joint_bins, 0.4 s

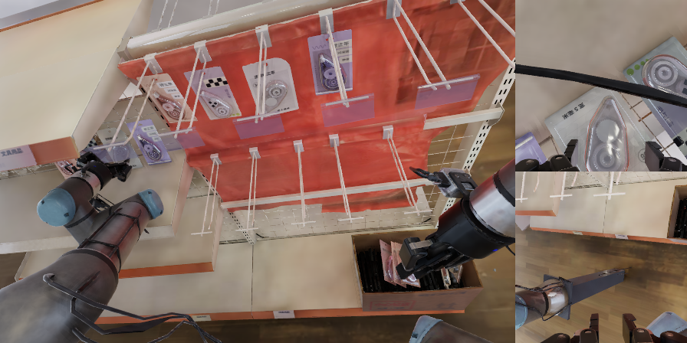R joints 62 -135 113 -47 -67 140, 175 -121 913, -11 50 -86, 12 -85 -51, 26. L joints 113 -77 115 -189 -104 45, 601 628 874, 88 11 -46, 18 82 54, 69. Camera -1 -4 1478, 59 21 -78, 1 -97 -26

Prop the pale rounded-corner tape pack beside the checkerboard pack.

128 128 128 128 128 128 77 138 99 134 152 119 133 204
